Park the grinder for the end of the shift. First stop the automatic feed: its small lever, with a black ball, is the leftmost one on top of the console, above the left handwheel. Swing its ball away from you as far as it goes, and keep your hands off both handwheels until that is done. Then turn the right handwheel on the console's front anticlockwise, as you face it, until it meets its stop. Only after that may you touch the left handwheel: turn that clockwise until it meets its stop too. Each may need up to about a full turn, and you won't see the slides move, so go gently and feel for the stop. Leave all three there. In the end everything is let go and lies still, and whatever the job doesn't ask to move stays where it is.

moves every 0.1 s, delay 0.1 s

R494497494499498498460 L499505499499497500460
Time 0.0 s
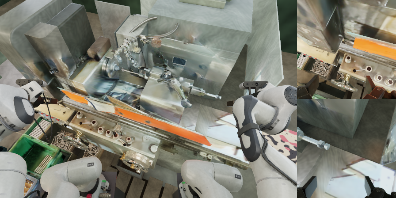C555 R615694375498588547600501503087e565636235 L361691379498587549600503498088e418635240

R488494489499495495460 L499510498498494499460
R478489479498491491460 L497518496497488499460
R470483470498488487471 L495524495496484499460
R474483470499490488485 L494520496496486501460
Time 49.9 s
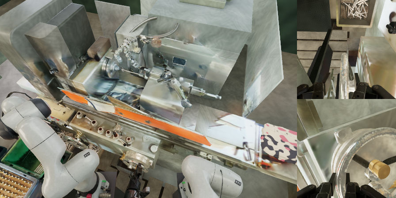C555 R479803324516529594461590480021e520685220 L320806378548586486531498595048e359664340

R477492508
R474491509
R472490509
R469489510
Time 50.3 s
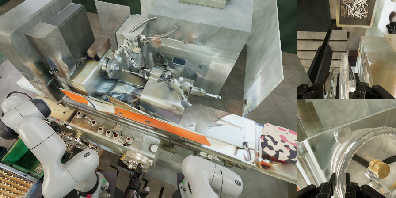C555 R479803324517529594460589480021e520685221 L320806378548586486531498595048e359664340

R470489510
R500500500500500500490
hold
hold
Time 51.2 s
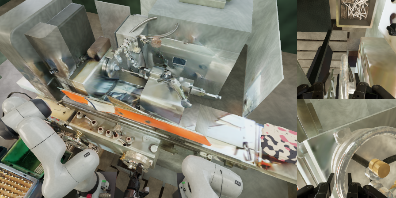C555 R479803324518529594459589480033e520684221 L320808379549586486531498595048e358666341

R494486466501499505505 L505534499497499491500
R495485463500500504500 L506529499498499492500
R497487466500500503500 L506520499499498494500
R498489471 L509509499499498495500
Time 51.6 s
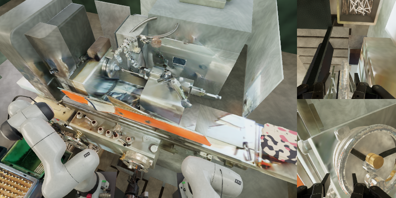C555 R477800317515528595457588481044e523682219 L321819378554582482531500595048e355676343

R500491476 L510501499500498496500
R500493481 L511496499500498496500
R502496486 L513494499501499497500
R503498490 L515494498501499497500
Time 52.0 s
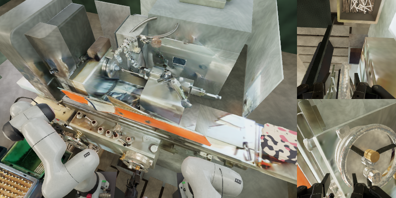C555 R475798311515528595456588481044e525680219 L323822377555581481531501595048e355680344

R504499492 L517495497501499497500
R504499493 L517494497501499497500
R504499493 L517494497
R503499494 L517493497
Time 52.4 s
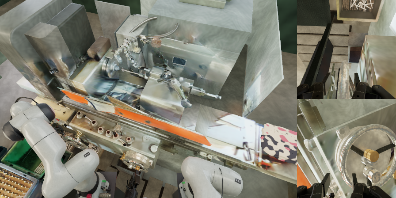C555 R475797310515528595456588481044e525679218 L325822377556581481531501595048e355680344

R502498495 L515492497
R501499497 L512491498
L510491499
L509490500
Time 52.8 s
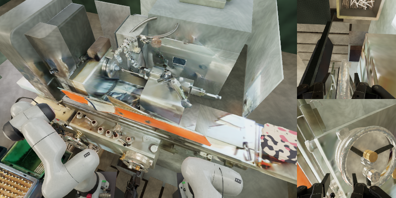C555 R476797308515529595455587481044e527679218 L327823376557580481531501595048e355679344

R500500502 L509490500
R500500502 L509491499
R500500502 L509491498
R500500502 L507494497
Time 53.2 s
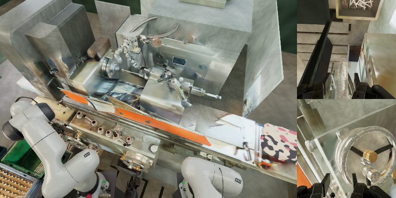C555 R476797308515529595455587481044e527679218 L327822377557580482531500595048e355678344

R500500502 L505497497
R501500502 L502500498
R501500502 L500502499
R501500502 L499503500
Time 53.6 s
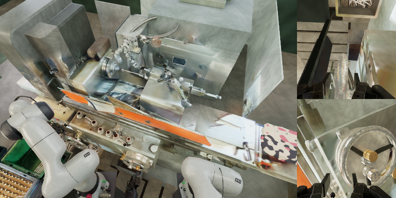C555 R476797308515529595455587481044e527679218 L329820376557580482530500595048e356675343

L498503500
L498503501
L498503501
L499503501
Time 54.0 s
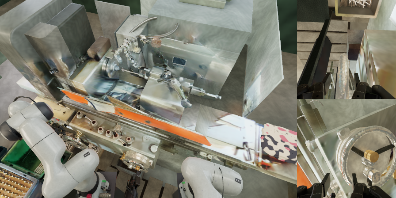C555 R476797309516528595455587481044e527679218 L329820375558580483530499595048e355675343

L499503501
L499503501
L498503501
L498502501
L498502501
L498501501
L498501501
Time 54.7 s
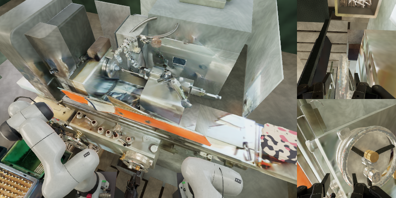C555 R476797309516528595455587481044e527679218 L329820376558580483530499595048e355676343

hold
hold
hold
hold
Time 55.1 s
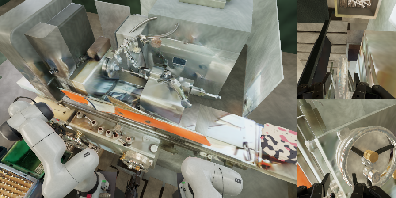C555 R476797309516529595455587481044e526679218 L329821376557580483530499595048e355676343

hold
L501499499499500500471
L501499499499500500471
L501499499499500500472
